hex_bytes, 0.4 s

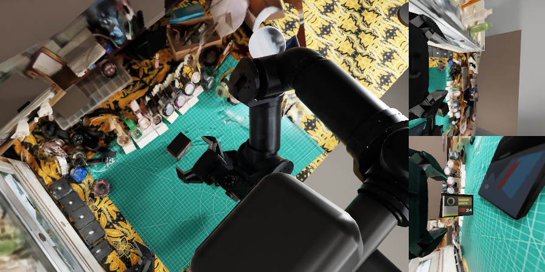R -47 961 147, -62 58 53, -64 0 -76, 107. L -203 772 -106, -56 28 78, 81 -1 58, 107. Camera 1048, 0 98 20, 100 0 0

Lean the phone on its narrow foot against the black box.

89B86663989F9D768300F800800800800800800000
